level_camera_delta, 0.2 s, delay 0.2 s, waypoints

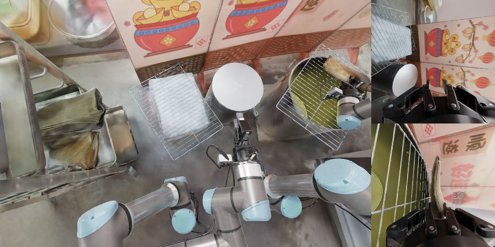R 910 758 417, 49 27 83, 15 -96 23, 34. L 227 579 148, 1 30 95, -9 -95 30, 40. Camera 1302, 6 97 22, 100 -6 0

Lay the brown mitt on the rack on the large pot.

R500508500500499500466 L500494504500501500515
